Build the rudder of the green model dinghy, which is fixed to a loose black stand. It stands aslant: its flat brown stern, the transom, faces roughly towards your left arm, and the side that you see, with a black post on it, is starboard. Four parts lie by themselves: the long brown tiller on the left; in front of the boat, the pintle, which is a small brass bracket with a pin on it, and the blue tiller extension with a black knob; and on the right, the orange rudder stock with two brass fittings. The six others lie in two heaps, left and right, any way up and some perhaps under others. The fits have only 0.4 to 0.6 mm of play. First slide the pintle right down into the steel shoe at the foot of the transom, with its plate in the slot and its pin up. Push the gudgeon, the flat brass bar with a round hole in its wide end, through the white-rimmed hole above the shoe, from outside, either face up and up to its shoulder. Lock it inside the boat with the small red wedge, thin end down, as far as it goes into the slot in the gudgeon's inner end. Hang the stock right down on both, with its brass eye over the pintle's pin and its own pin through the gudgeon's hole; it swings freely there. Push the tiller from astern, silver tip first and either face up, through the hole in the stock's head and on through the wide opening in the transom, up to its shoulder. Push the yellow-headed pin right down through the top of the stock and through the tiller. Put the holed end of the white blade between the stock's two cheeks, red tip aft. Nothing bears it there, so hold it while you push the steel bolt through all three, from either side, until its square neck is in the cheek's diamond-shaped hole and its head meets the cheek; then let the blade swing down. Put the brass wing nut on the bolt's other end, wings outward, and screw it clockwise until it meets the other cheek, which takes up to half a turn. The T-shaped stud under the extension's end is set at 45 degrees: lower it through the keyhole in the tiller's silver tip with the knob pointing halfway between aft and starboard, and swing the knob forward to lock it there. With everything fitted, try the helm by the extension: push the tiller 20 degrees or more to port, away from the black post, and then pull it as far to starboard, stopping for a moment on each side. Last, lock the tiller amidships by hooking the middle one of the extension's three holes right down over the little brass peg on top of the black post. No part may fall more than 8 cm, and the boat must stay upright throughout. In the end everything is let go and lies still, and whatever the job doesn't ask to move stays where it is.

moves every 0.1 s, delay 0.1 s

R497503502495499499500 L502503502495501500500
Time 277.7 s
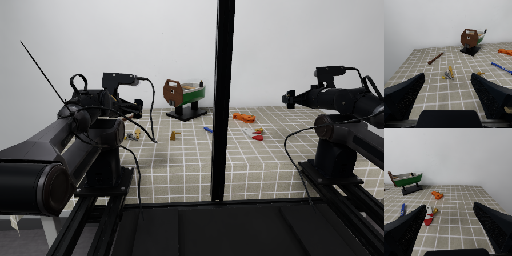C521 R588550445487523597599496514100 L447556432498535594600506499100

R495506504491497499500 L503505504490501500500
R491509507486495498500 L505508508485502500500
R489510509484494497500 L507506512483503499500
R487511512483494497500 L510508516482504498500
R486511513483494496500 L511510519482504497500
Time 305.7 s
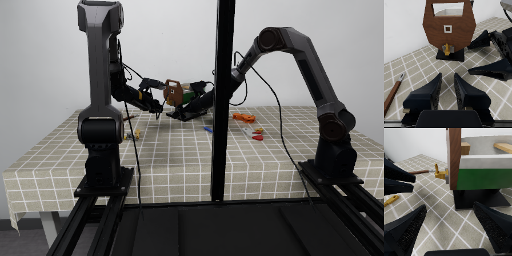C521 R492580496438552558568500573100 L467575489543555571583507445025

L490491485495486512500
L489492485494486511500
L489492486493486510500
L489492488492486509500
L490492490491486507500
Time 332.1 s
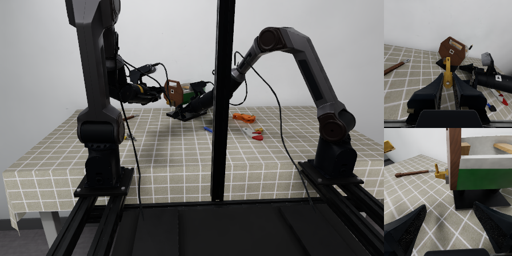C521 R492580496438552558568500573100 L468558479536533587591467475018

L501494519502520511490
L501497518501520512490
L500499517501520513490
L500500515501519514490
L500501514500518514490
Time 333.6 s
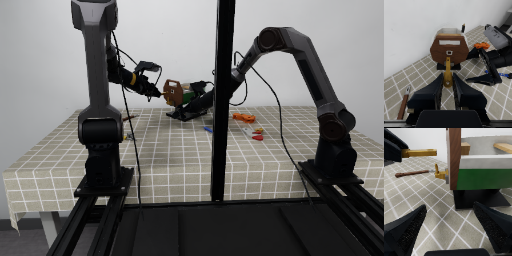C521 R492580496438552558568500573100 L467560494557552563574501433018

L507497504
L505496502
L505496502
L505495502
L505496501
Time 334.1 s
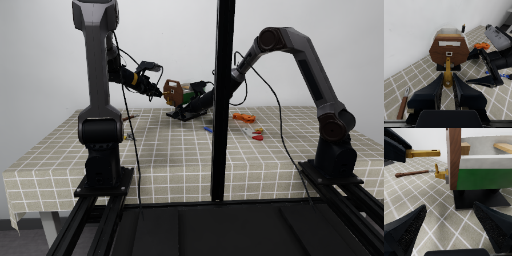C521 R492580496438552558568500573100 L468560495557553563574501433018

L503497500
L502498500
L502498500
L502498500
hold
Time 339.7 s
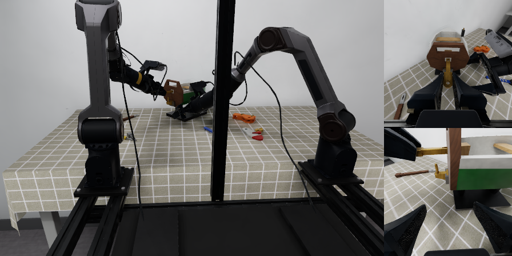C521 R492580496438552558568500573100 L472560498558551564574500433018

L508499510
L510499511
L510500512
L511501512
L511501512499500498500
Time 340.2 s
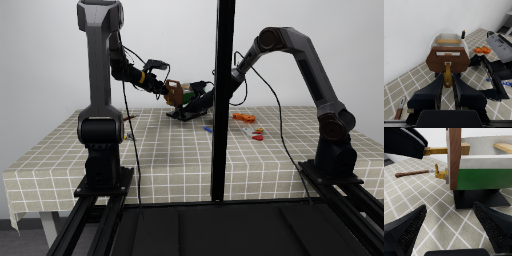C521 R492580496438552558568500573100 L474559501558551564574501433018

L508502510
L507502509
L507502509
L506502508
L506502507
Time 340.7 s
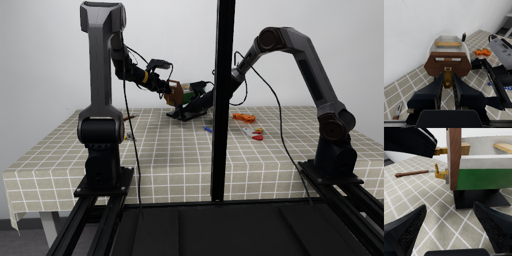C521 R492580496438552558568500573100 L477559503558550564574500433018

L506502507
L506502507
L506502507
L505502505
L503502504
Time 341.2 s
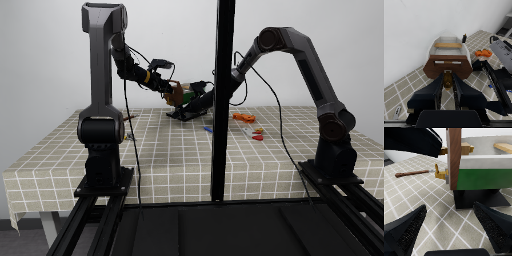C521 R492580496438552558568500573100 L478559505558550564574500433018

L503502503
L503502503
L503502503
L502502503
L501502502
L500502501
hold
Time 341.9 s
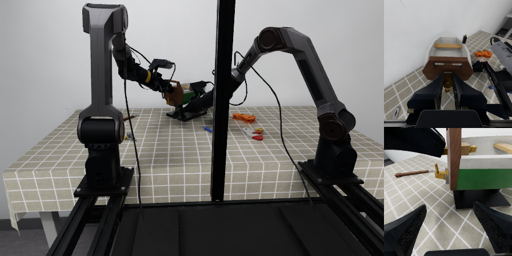C521 R492580496438552558568500573100 L479559506559550564574499433018

hold
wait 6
R508497498500499496500 L498502500500500501514
R516495496500498493500 L497502500500500501512
R527493490500496487500 L496502499500499501505
R536493487500495482500 L496501498
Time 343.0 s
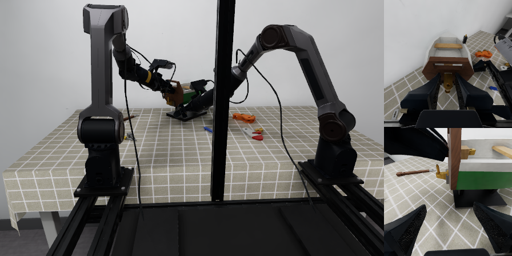C521 R494578494439554557567498574100 L479559506559550564574499433029

R542495485500494479500 L495500498
R544496484499493479500 L495499497
R537499486498495483500 L495499496
R538500486498495483460 L492495493
R540500484498493481460 L489490489
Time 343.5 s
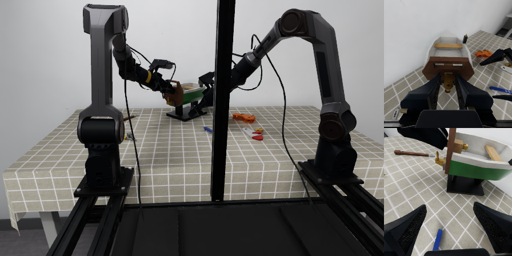C521 R508574488448567553559483579093 L479559506559550564574499433029

R537501486498494482460 L488490487
R538501485497493482464 L488490485
R542502484497493481477 L489490484
R538503486496494483492 L491491484
R539504485495494483500 L494494488
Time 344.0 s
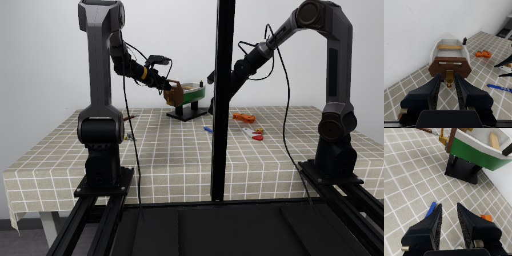C521 R522572482460579546545473585030 L475555503557550565575500434029

R542505483494493482500 L496498491
R538505484495494484500 L498500492
R539507484493494484500 L498500493
R542507483492493483500 L498500493
R537507485493493484500 L498500493
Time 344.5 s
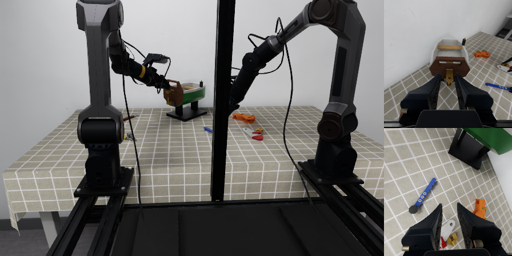C521 R536573476473588538531470590030 L475554502558550565575500434029

R539508483491493484500 L499500495
R541509482489493483500 L500500497
R536508484490494485500
R534508484489495487500
R531508486490496488500
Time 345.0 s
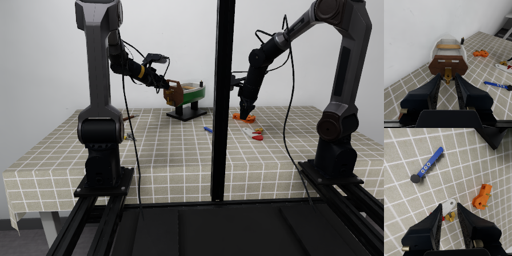C521 R550575470488596526517476596030 L474553501558550564574499433029

R529508487490496489500
R525507489491497490500
R519505492493498493500
R516505493494498494500
R515505494494498494500
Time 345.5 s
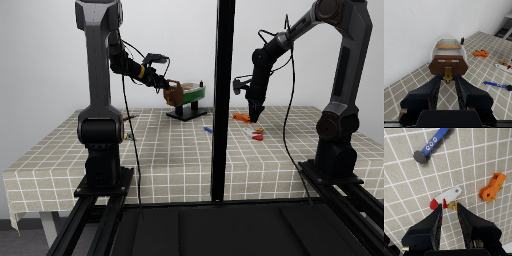C521 R558576466497599517511484598030 L474553501558550564574499433029

R514505494494498494500
R515506494494499494500
R514506494494499494500
R514506495494499494500
R513505495494499495500
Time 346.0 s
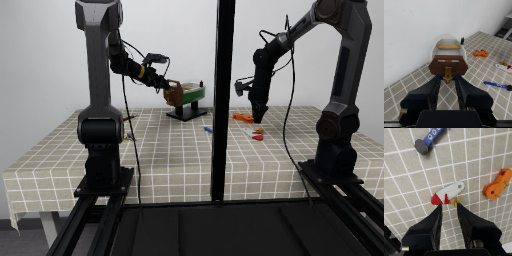C521 R561577465501599512508488599030 L474553501558550564574499433029

R510504497495499496500
R507503498496500497500
R506503499497500497500
R505503499497500498500
R505503498498500498500
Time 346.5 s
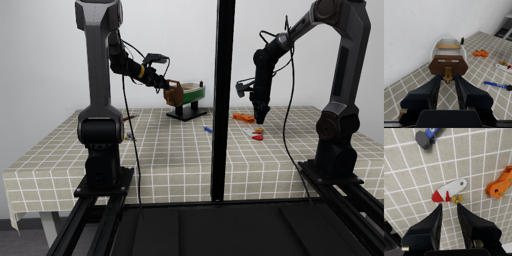C521 R563578464503599510506490599030 L474553501558550564574499433029

R504502498
R503502499
R502502499
hold
hold
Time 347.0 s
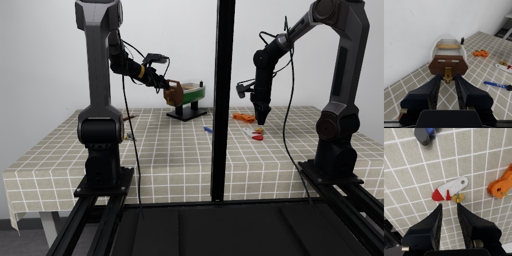C521 R564578464504600508506492599030 L474553501558550564574499433029

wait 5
R500506500499501500500
R501512500498501500500
R501517500
R501517501498501501500
R499515503
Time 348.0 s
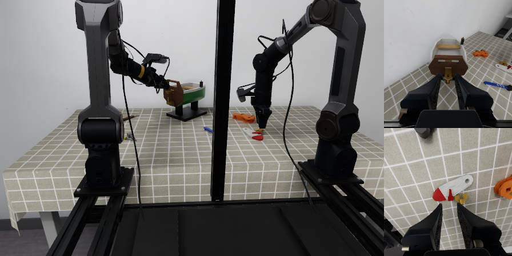C521 R565582463506600504507495600030 L474553501558550564574499433029

R497510504
R497508504
R497508503
R498509503
R498508503
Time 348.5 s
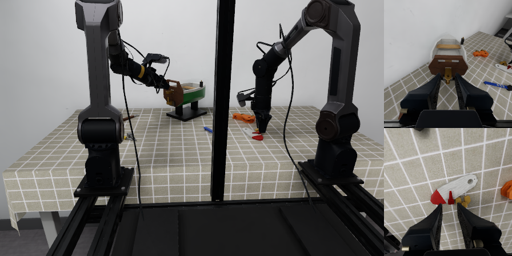C521 R565586463506600504507496600030 L474553501558550564574499433029

R497507503
R497507503
R497505503
R497503503
R497501503
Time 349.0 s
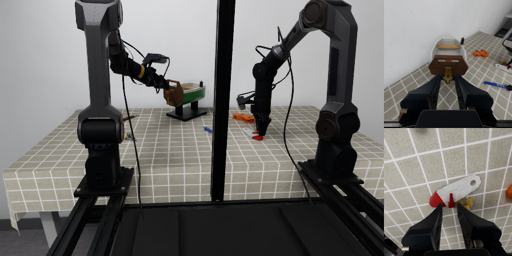C521 R565589463506600503507496600030 L474553501558550564574499433029

R498500503
R498500502
hold
hold
R500500500500500500471
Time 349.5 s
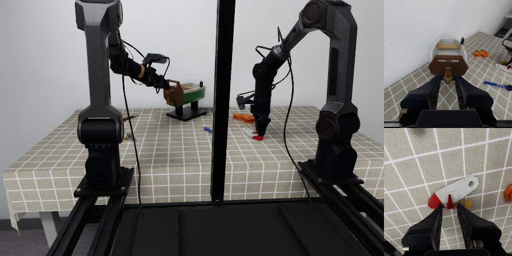C521 R565589464505600505507495600030 L474553501558550564574499433029

R500500500500500500471
R500500499500501500486
R500500500500500500488
R500500500500500500488
R500500500500500500488
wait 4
R500495500
R500489500
R504484501501502502490
R507480502502504503490
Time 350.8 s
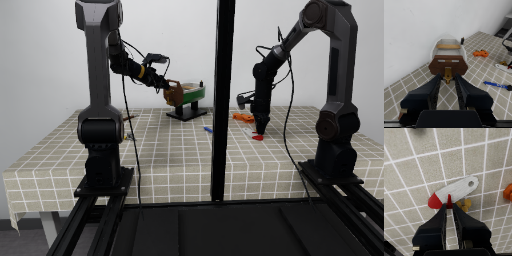C521 R565589464505600505507495600013 L474553501558550564574499433029

R515479504503507505490
R521481504503510506490
R529487504502514506490
R533492504501516507490
R533501504499516506490
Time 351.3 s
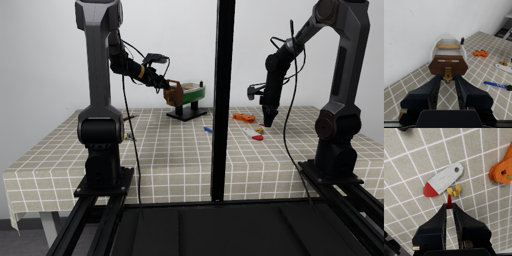C521 R573582466498600508523492597013 L474553501558550564574499433029

R529507504498514505490
R521507505498511504490
R515510504498508503490
R511512503497506502490
R508512503498504502490
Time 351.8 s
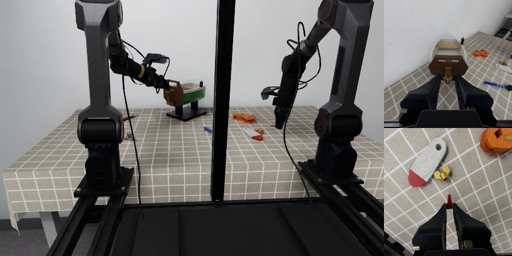C521 R584585467494600506541497591013 L474553501558550564574499433029

R506509503498503501490
R504508503
R503508502
R502508502
R501506501
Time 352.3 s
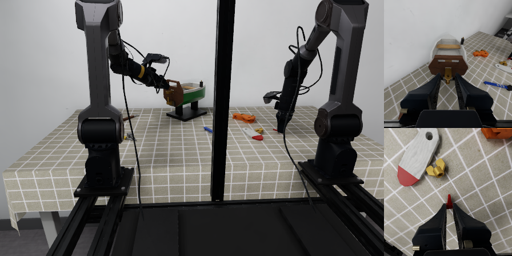C521 R586589468493600503545500590013 L474553501558550564574499433029

R500505501
R500505501
R500504501
R500502500
hold
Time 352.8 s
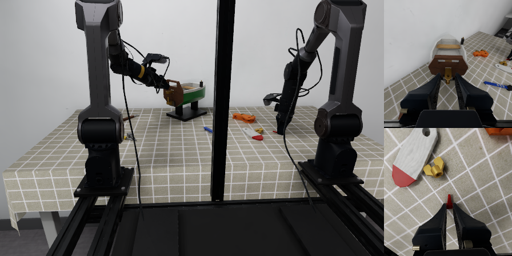C521 R586591468493600504545500590013 L474553501558550564574499433029

hold
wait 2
R500501500500500501514
R500501500500501501514
R500501500500501500510
hold
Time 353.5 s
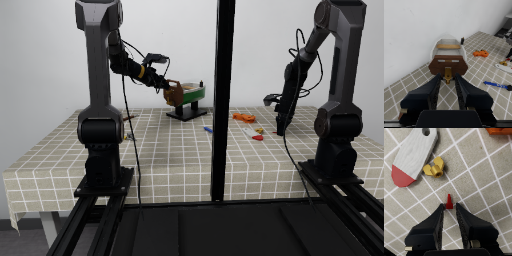C521 R586592468492600504545500589025 L474553501558550564574499433029

hold
hold
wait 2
R500493500
R501488500
R501481500500504500500
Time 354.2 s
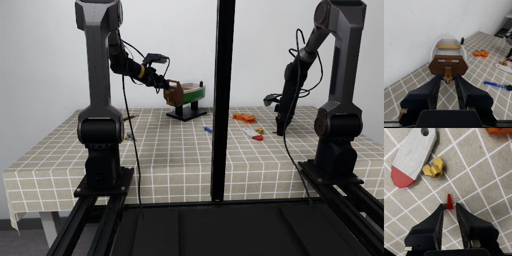C521 R586591468492600504546500589026 L474553501558550564574499433029

R501476500499508500500
R502478500499514501500
R502483500498519501500
R502487500498523501500
R502488500498525501500
